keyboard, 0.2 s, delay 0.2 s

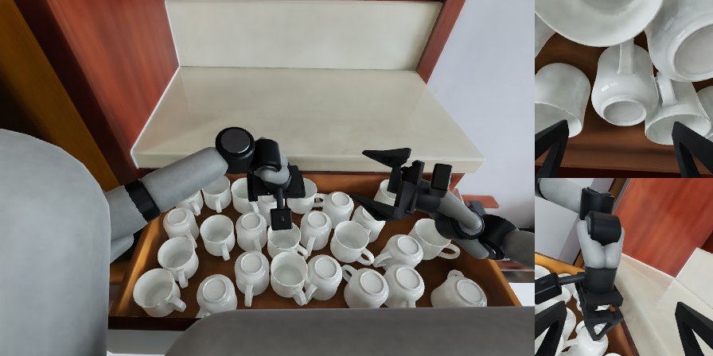R 183 352 350, -94 -18 28, 33 -48 81, 88. L 20 497 422, -3 95 32, -100 0 -10, 80. Base. Camera 624, 1 72 70, 100 -1 0

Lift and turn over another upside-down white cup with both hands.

L> a2 f4 w10 i3 j1 x4
